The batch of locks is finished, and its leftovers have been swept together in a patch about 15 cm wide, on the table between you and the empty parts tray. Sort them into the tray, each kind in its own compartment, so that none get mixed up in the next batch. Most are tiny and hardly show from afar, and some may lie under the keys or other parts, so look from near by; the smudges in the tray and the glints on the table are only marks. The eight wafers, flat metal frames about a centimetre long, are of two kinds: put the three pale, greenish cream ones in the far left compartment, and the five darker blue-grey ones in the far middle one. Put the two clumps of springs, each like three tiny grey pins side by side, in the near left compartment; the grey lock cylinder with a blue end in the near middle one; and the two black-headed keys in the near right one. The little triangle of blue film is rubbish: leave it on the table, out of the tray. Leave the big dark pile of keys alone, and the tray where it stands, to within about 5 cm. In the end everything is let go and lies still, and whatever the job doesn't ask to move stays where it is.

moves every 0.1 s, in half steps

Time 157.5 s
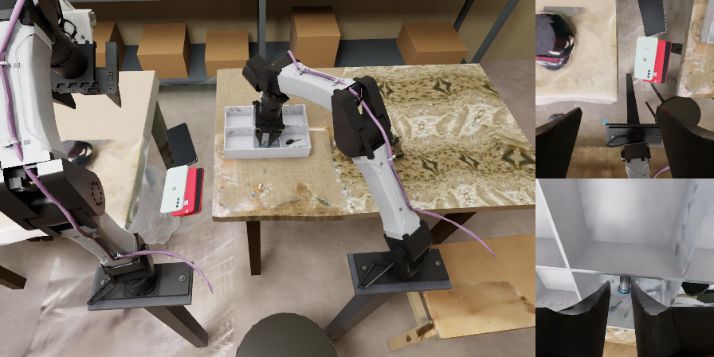C556 R501690405485598516599514507023 L417621373495588546600501509087

R501484506
R502496504
hold
hold
R497460503505500502500
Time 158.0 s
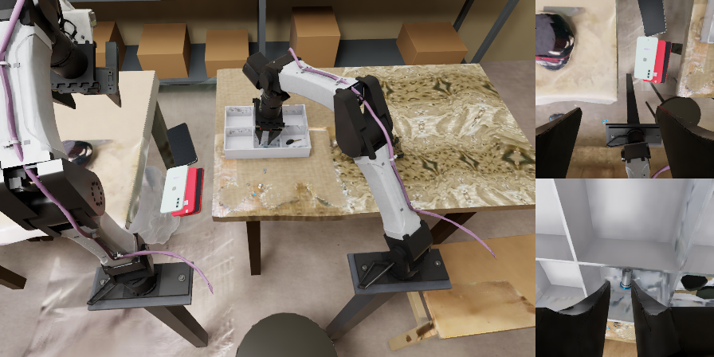C556 R501689405484597516599515507023 L417621373495588546600501509087

R496416506510500508500
R490384492506502504500
R481362478503506501500
R470404459500508500500
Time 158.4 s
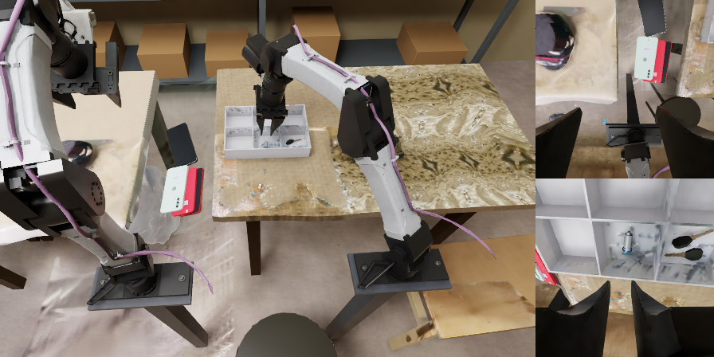C556 R501672402485598515599514506023 L417621373495588546600501509087

R460460441497508499500
R468504425490510492500
R483512444491510491500
R489512443491512491500
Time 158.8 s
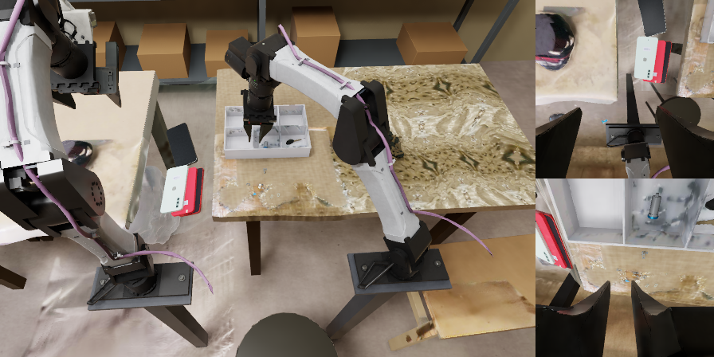C556 R494669390486598511599513506023 L417621373495588546600501509087

R490508434493512490500
R487508424491512489500
R490506441493510490500
R492528455492510488500
